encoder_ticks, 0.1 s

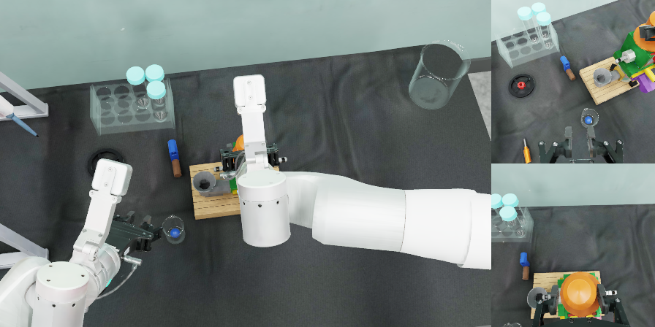R joints 82 14 -93 -91 127 7 -77, 544 17 197, 70 0 -71, 1 -100 1, 50. L joints -14 62 23 -125 -90 50 33, 447 203 173, 66 -27 -71, -38 -92 -1, 19. Camera 86 69 1083, 44 -5 -90, -11 -99 0
2986,2212,984,1010,3491,2133,1177,50,1894,2758,2308,628,1028,2621,2419,19

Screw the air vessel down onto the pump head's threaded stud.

2999,2257,981,993,3481,2192,1245,50,1894,2758,2308,628,1028,2621,2419,19
